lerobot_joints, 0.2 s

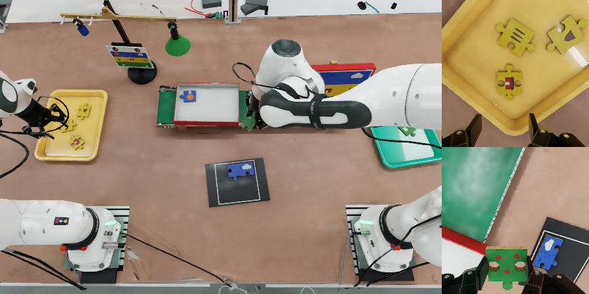R joints 47 11 2 -121 11 135 108, 354 -61 184, -8 14 -99, -91 -41 2, 51. L joints 0 -6 26 -149 -3 131 -17, 348 676 132, -14 -15 -98, 71 -70 0, 62. Camera -39 29 1042, 32 3 -95, -1 -100 -3
{"right_j1.pos": 47.1, "right_j2.pos": 10.8, "right_j3.pos": 2.3, "right_j4.pos": -121.1, "right_j5.pos": 11.3, "right_j6.pos": 134.7, "right_j7.pos": 107.9, "right_grip.pos": 57, "left_j1.pos": -0.4, "left_j2.pos": -6.1, "left_j3.pos": 26.2, "left_j4.pos": -148.7, "left_j5.pos": -3.1, "left_j6.pos": 131.3, "left_j7.pos": -17.4, "left_grip.pos": 70}

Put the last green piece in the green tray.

{"right_j1.pos": 45.7, "right_j2.pos": 3.0, "right_j3.pos": 2.4, "right_j4.pos": -131.7, "right_j5.pos": 12.4, "right_j6.pos": 137.9, "right_j7.pos": 99.9, "right_grip.pos": 12, "left_j1.pos": -0.4, "left_j2.pos": -6.1, "left_j3.pos": 26.2, "left_j4.pos": -148.7, "left_j5.pos": -3.1, "left_j6.pos": 131.3, "left_j7.pos": -17.4, "left_grip.pos": 69}
